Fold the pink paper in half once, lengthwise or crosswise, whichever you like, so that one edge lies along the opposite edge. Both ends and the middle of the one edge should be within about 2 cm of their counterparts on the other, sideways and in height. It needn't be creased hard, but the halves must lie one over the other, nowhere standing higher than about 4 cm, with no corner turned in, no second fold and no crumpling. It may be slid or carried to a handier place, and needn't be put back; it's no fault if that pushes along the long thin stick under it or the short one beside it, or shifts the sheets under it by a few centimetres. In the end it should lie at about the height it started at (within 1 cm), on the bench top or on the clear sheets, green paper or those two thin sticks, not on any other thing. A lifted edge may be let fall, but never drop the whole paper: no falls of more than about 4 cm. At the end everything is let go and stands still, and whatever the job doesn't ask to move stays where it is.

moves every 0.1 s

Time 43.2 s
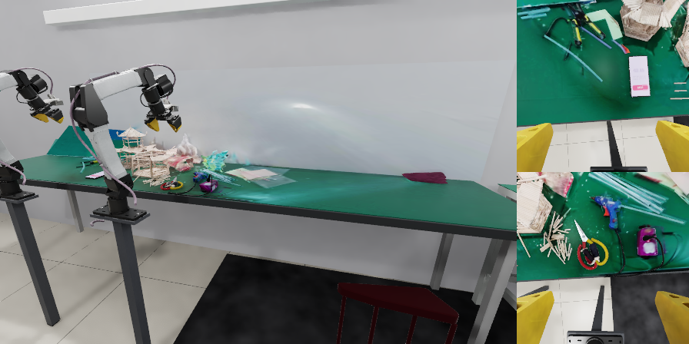C516 R395535524513590543595501470094 L226528577512586550596503471094

R505502505501501499500
R510504510502503499500
R522511523504506497491
R533517533505510496491
R545525541506514495487
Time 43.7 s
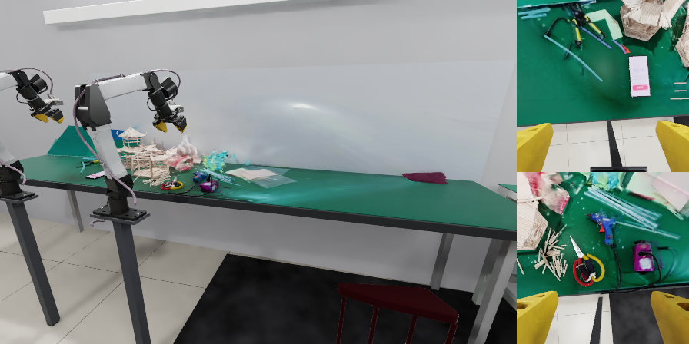C516 R401537532517586548595499468086 L226528577512586550596503471094

R552531545506518494491
R555536545506520494487
R556539544506521494491
R557541543507521494488
R557543543507521494491
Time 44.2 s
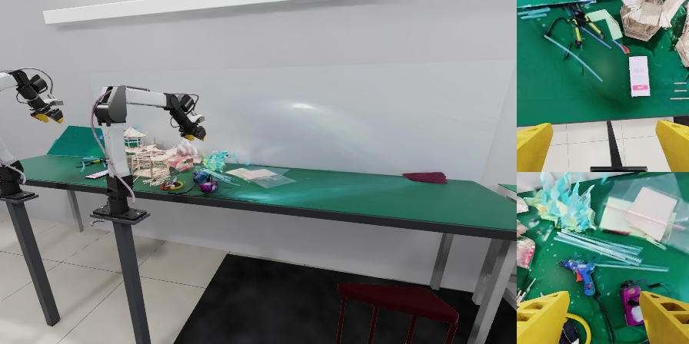C516 R425552558538574556585495448063 L226528577512586550596503471094

R557547542507521494487
R557550542507522495491
R557553541507522495488
R558551542508522494491
R556540541509521493489
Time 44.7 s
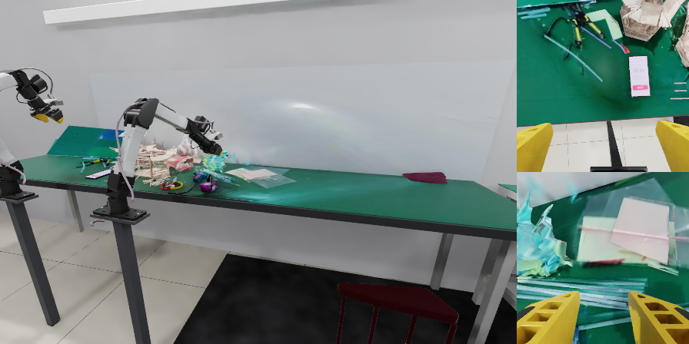C516 R444574577553566553573495432044 L226528577512586550596503471094

R553532539510519492493
R548526533510517492492
R543524529509516493495
R535519522507514495494
R530514518507512495500
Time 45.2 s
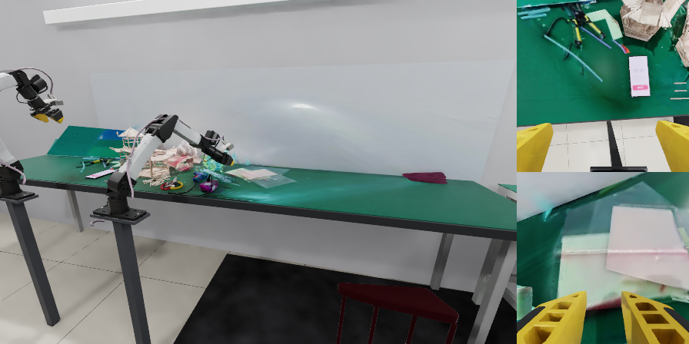C516 R461592593568556547560496420030 L226528577512586550596503471094

R523505512507510496500
R519500508506508496500
R514495504505506497500
R511493503504505498500
R509493502503504498500
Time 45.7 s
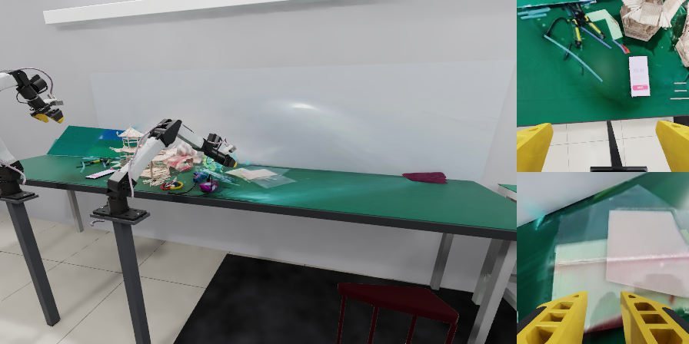C516 R464593596571553546556497417029 L226528577512586550596503471094

R509494501503504498500
R508497500502504499500
R507497500502504499500
R506498499502503499500
R504499498
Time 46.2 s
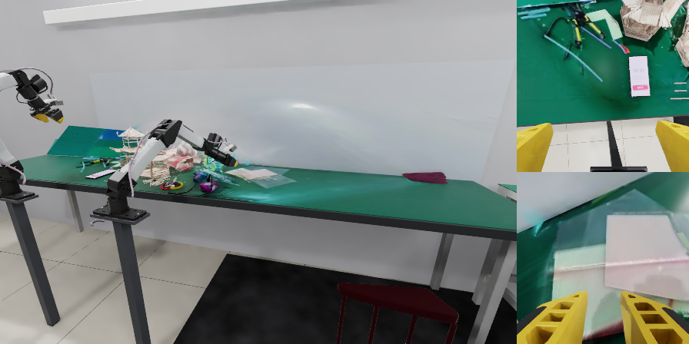C516 R466593596573552545554498416029 L226528577512586550596503471094

R503499499
R502500499
R501500500
hold
hold
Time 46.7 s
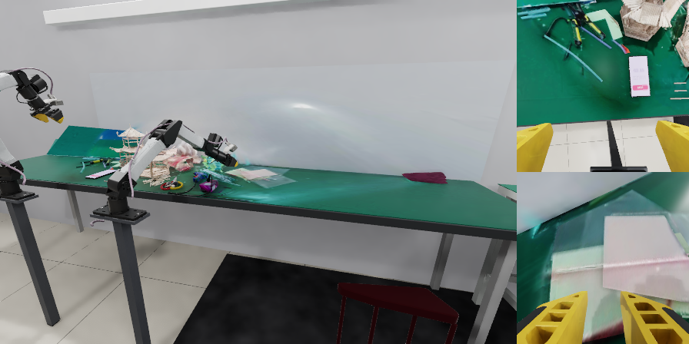C516 R467592596573551545553499415029 L226528577512586550596503471094

hold
R506504504
R512509508499500501500
R519518511498501502500
R521526511497501503500
R517529510498500504500
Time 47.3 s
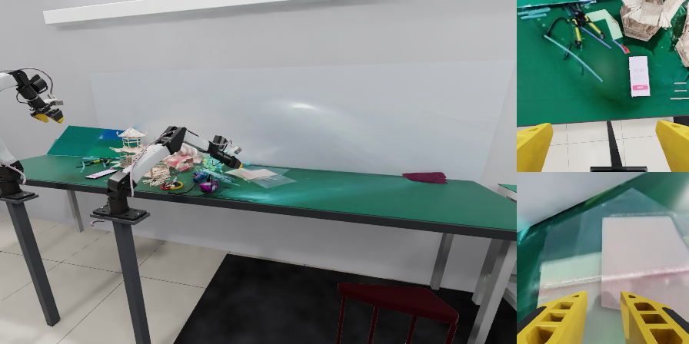C516 R474598599574552542551498414029 L226528577512586550596503471094

R512528509498500504500
R506523507499499503500
R502519507
R499515504
R498513503
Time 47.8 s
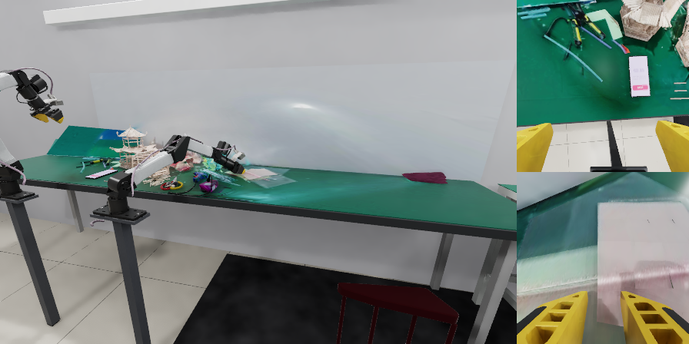C516 R477606601574554541550498413029 L226528577512586550596503471094

R497513502
R497515501499498503500
R496515501499498503471
R496514501499498503471
R494516500498498503492
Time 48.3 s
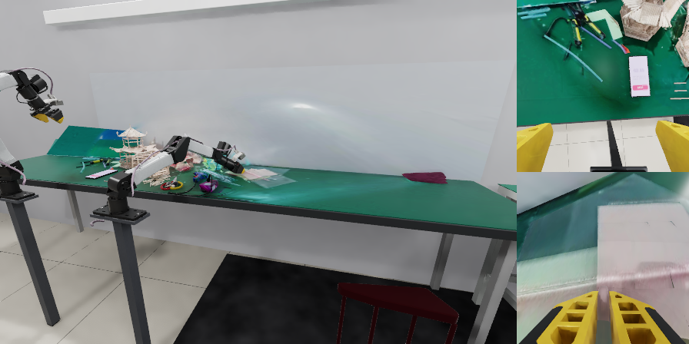C516 R478606601574553541550499413009 L226528577512586550596503471094

R495514500498498503493
R495514500498498503493
R495514500498498503493
R495502500498498503493
R495490500498498503493
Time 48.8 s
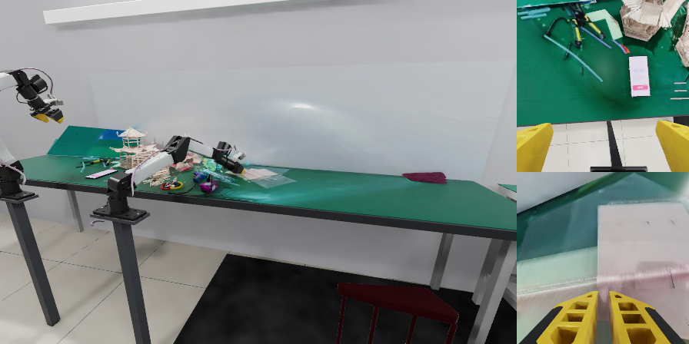C516 R478606601574554541550498413009 L226528577512586550596503471094

R498475496498499502493
R502461493
R507451486
R512442481
R514442482504499497493
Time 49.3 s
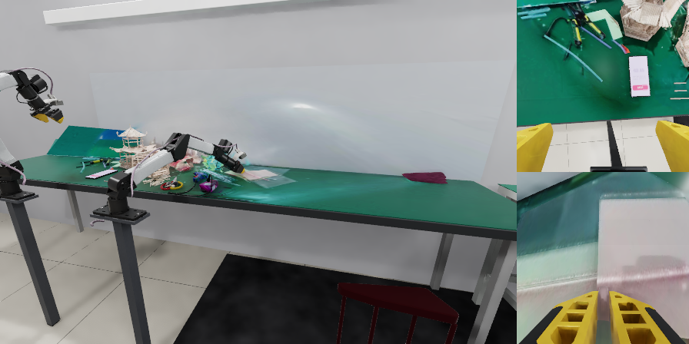C516 R478604596570560539550497413009 L226528577512586550596503471094

R513442486504499496493
R507449494504498496493
R501456500503498496493
R498461501502498496493
R498462501502498496493
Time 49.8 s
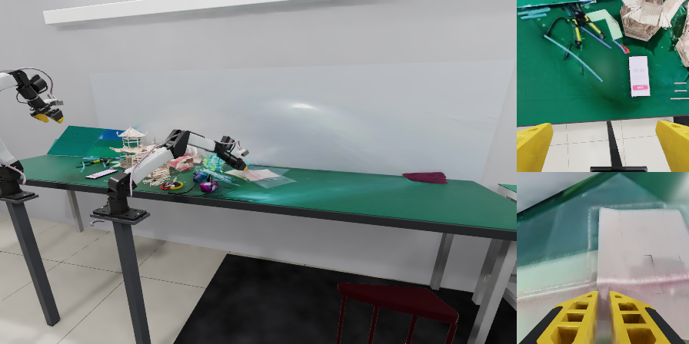C516 R481600593570559539549499413009 L226528577512586550596503471094

R499462501502498495493
R499462501502498495493
R499463502503498496493
R500469503503499496493
R499481502502500498493
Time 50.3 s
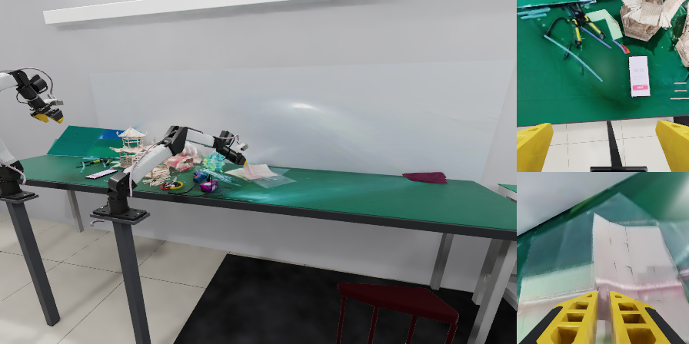C516 R481590594572556542551499414009 L226528577512586550596503471094

R499496501
R500504500
R501505499
R500505499
R500504500
R501504500
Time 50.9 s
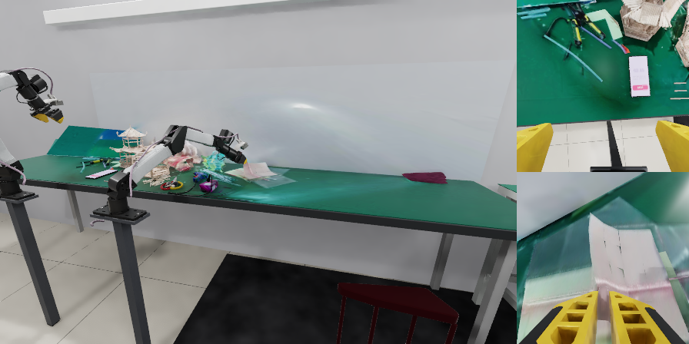C516 R481589594572556542551499414009 L226528577512586550596503471094

R501504499
R501503500
R501503500
R501503500
R501502500
R501502500
R501502501
R501502501
R500503501
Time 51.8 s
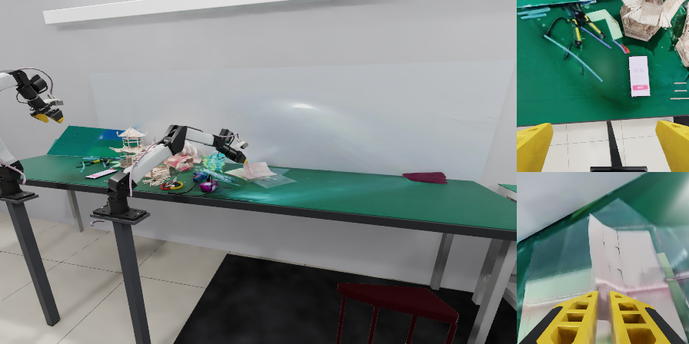C516 R482588594572555542551499414009 L226528577512586550596503471094

R500506500
R500507500
R500506500
R499505500
hold
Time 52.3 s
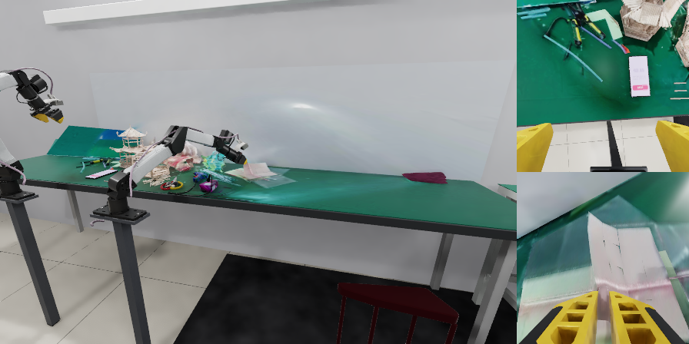C516 R482590594572556541550499414009 L226528577512586550596503471094

hold
hold
R500496503508499503493
R501492506515498506493
R500492502523496512493
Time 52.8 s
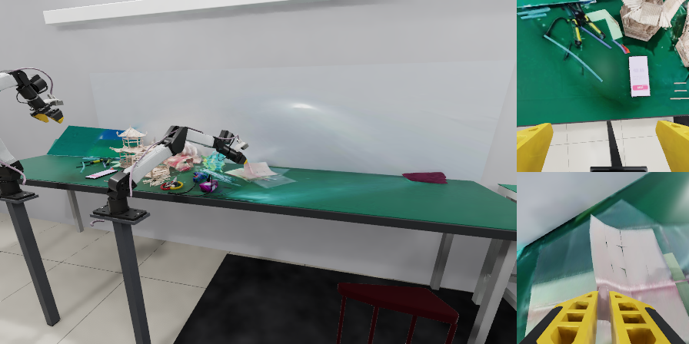C516 R482590596571553546551507414009 L226528577512586550596503471094

R502488494529495517493
R506480485533495520493
R507467483536496520493
R505463484537496520493
R500467486536494521493
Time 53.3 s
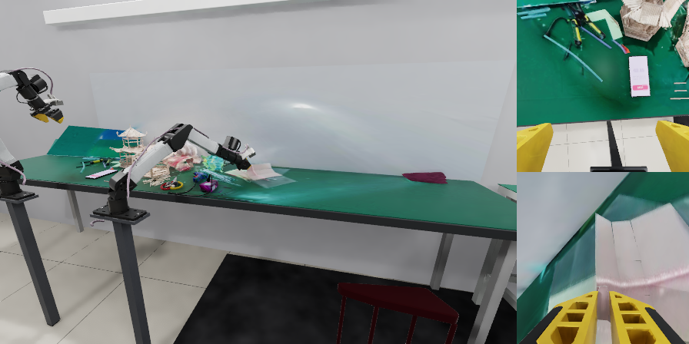C516 R487591589561544566544550426009 L226528577512586550596503471094

R497475487536493522493
R497480485536493523493
R497485483534493523493
R498490482531493523493
R499501480523494520493
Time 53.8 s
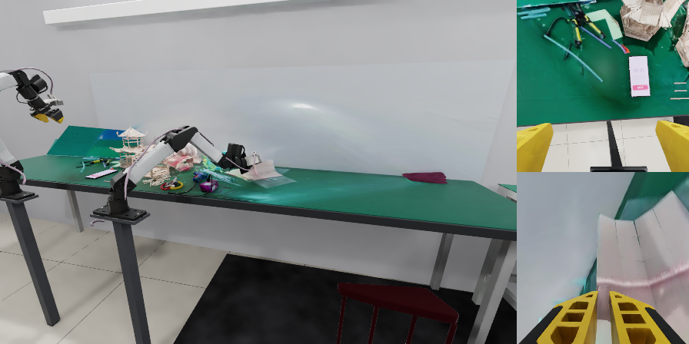C516 R491587582552522582530586458009 L226528577512586550596503471094

R500515478515495518493
R501530476502496513493
R503540474492497507493
R503539474479498498493
R502535475470497489493
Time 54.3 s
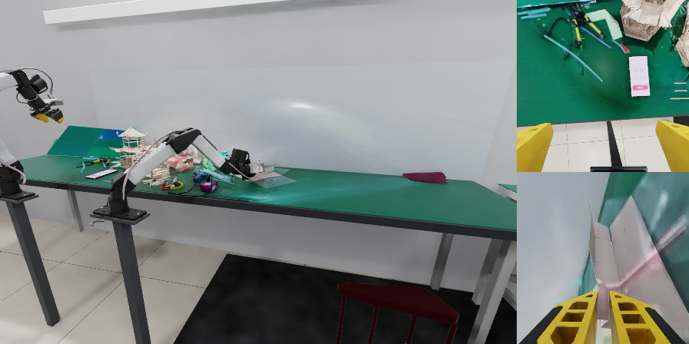C516 R495594573550527582518589459009 L226528577512586550596503471094

R502520482466496481493
R504506484464496475493
R505509486468498477493
R505512488473499480493
R501516491481500488493
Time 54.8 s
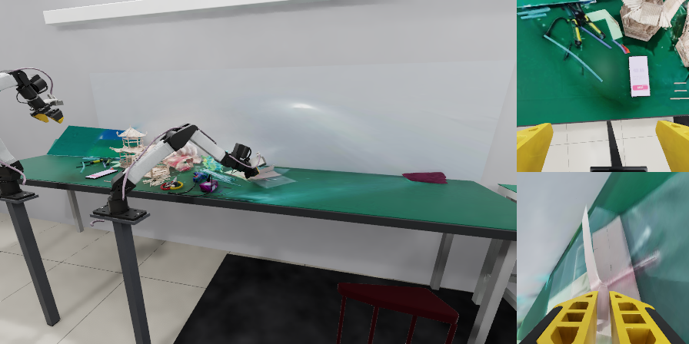C516 R498595567556542571537564433009 L226528577512586550596503471094

R496517496486499494493
R493511501492498496493
R492509502495497498493
R492509502496497499493
R492509502497497500493
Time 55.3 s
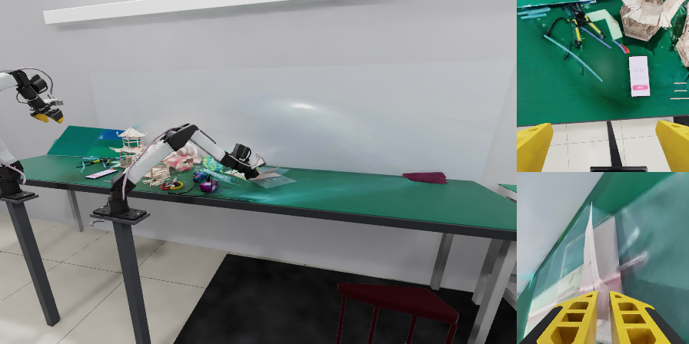C516 R499597566558544568539558428009 L226528577512586550596503471094

R492509502497497500493
R493508502497498500493
R494506502
R497503501
R499502499
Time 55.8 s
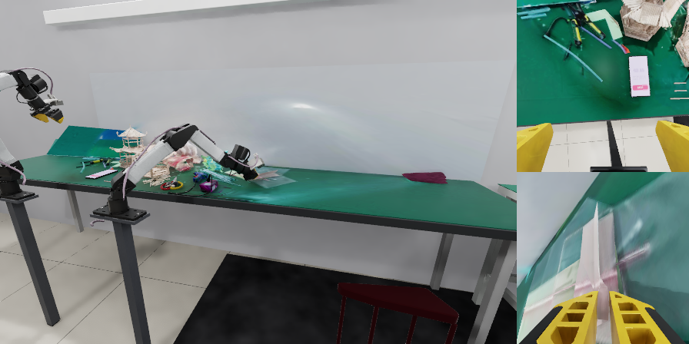C516 R497599567557546568541556428009 L226528577512586550596503471094

hold
hold
R500499499500500500521
R501499499500500500521
R501499499500500500514
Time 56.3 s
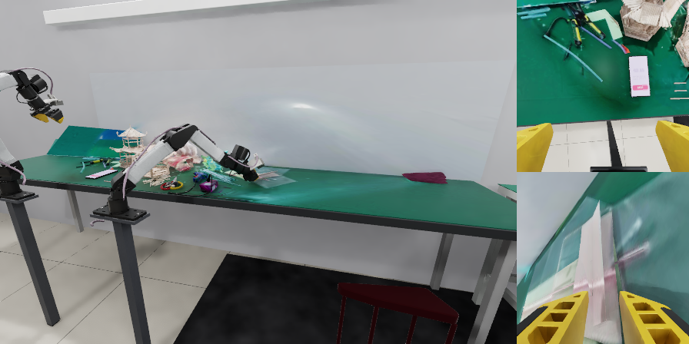C516 R497599567557546568541556428028 L226528577512586550596503471094

hold
R501498500
R501498500
R499494497497500497500
R498490493492500495500
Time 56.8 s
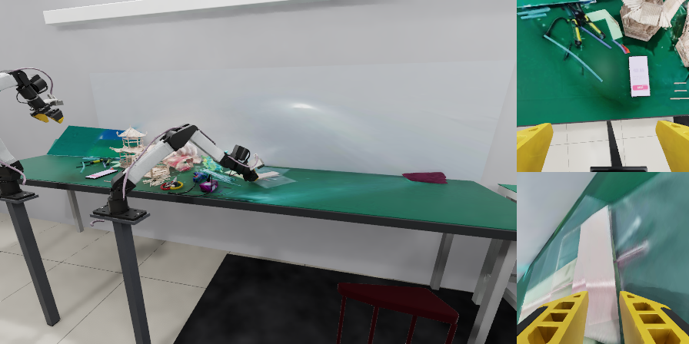C516 R496601566557548567541554426028 L226528577512586550596503471094

R493480487482500489500
R489462484475500481500
R486447485471499475500
R487437489469499472500
R491442492475499475500
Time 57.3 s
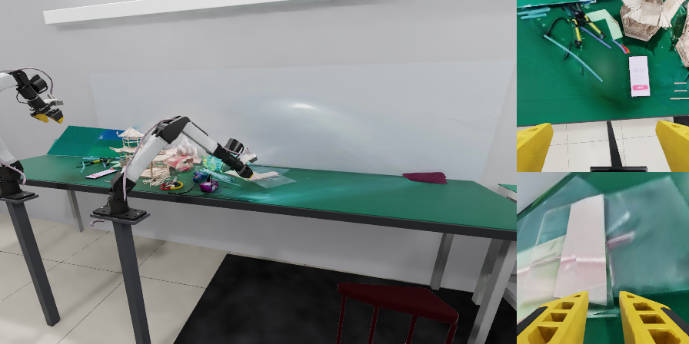C516 R489598561562560551548523415028 L226528577512586550596503471094

R495453493481500479500
R500469492489501487500
R501478493494502492500
R501479496498502494500
R501478498500501495500
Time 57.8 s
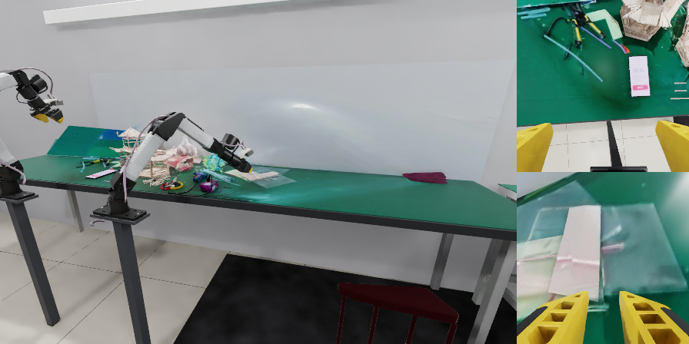C516 R488592559570559541551500414028 L226528577512586550596503471094

R500477500501501496500
R500477501502501496500
R500478502503501497500
R500484502502500498500
R500492501
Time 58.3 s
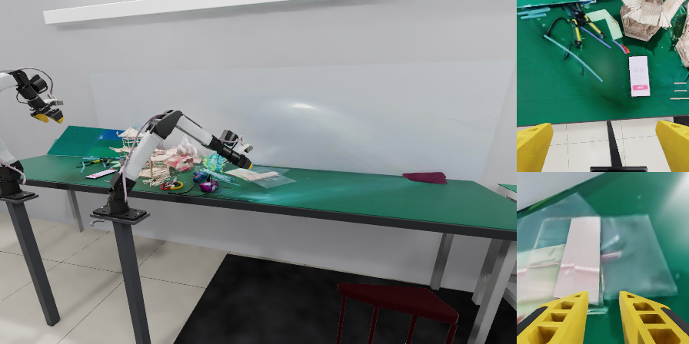C516 R489586559572556541550499414028 L226528577512586550596503471094

hold
hold
hold
hold
hold
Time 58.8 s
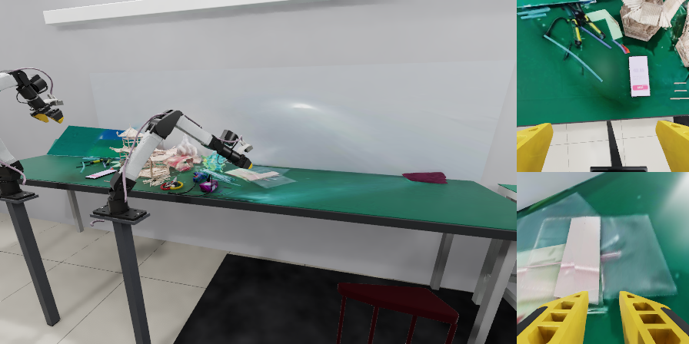C516 R488586559572556541550499414028 L226528577512586550596503471094

hold
hold
hold
hold
hold
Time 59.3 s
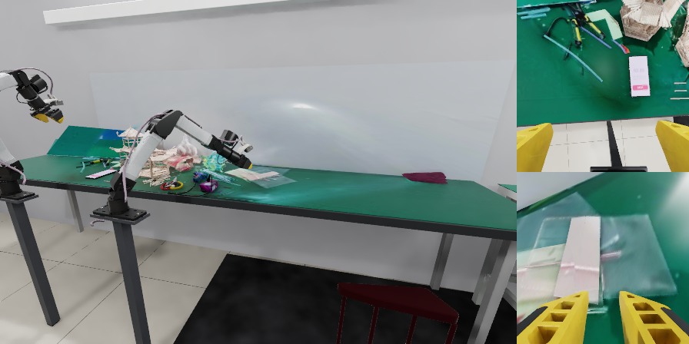C516 R488586559572556541550499414028 L226528577512586550596503471094

hold
hold
hold
hold
hold
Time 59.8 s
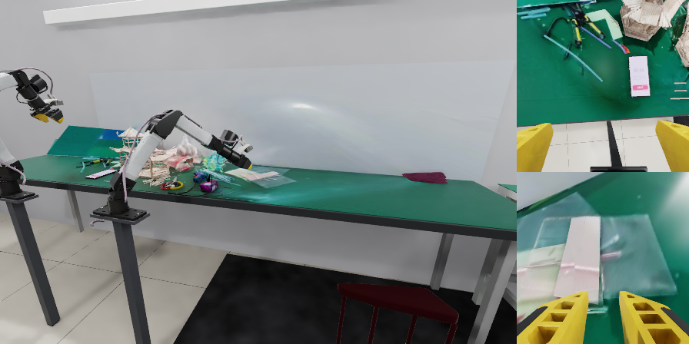C516 R488586559572556541550499414028 L226528577512586550596503471094

done
